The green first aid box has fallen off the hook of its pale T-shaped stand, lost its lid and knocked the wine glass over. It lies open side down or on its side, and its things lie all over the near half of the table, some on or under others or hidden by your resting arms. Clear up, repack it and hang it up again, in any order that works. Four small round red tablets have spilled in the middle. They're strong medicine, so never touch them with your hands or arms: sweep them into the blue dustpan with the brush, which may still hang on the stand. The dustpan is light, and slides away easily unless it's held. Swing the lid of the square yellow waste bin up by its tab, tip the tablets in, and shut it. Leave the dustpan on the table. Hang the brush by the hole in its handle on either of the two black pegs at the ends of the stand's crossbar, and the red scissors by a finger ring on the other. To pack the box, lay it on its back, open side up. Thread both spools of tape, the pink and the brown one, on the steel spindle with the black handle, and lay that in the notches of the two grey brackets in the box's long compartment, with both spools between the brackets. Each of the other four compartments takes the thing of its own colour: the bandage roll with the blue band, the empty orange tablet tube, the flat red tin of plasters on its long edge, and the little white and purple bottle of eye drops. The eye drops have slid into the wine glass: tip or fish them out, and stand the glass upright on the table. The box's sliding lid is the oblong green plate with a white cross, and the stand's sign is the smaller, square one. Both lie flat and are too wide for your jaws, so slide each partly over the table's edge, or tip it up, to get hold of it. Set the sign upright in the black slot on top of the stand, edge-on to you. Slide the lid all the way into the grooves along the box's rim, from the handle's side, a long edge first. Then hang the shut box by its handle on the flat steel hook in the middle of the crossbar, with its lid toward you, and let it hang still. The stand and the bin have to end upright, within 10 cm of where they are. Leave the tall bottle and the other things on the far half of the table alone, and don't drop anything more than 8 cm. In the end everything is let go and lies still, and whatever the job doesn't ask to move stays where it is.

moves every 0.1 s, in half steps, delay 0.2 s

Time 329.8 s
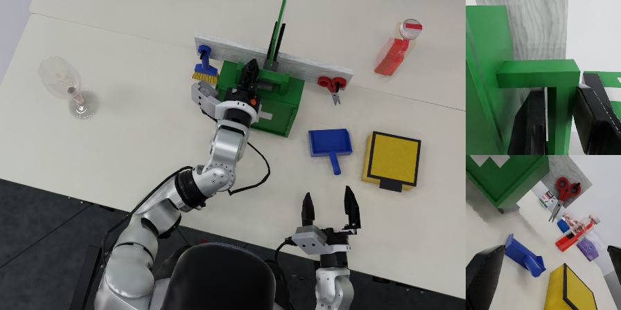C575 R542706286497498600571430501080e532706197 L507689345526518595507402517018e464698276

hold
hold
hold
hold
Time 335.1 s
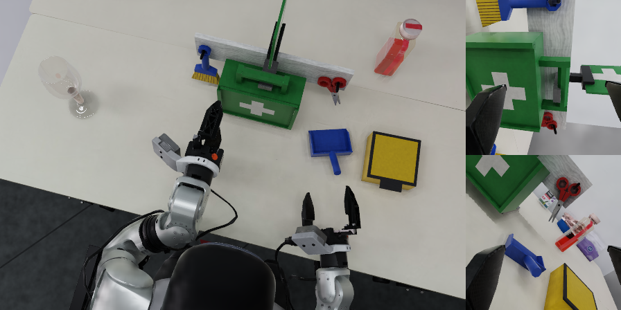C575 R542706286497498600571430501080e532706197 L491690320526519595506402518081e449708262

hold
hold
hold
hold
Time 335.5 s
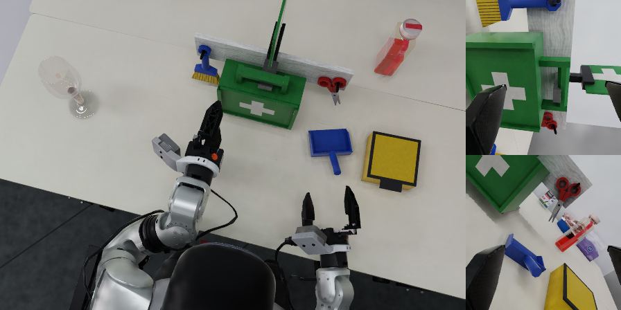C575 R542706286497498600571430501080e532706197 L491690320526519595506402518081e449708262

hold
hold
hold
hold
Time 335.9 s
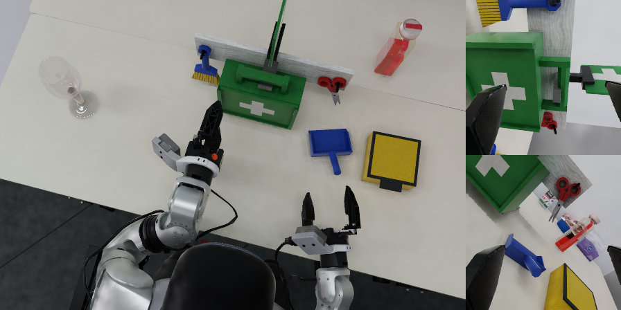C575 R542706286497498600571430501080e532706197 L491690320526519595506402518081e449708262

hold
hold
hold
hold
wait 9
done
